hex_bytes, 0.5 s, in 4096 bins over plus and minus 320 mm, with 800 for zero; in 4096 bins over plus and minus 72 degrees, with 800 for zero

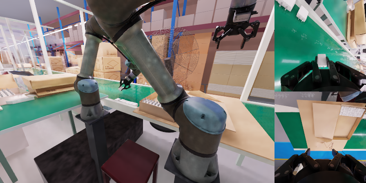R 460 -43 554, 26 88 39, -84 1 55, 87. L -177 317 1050, -69 72 3, -69 -68 25, 34. Camera 380, 0 32 95, 100 1 0

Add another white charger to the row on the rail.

800800800800800800000AD27AC8E1A10A19A69FFF
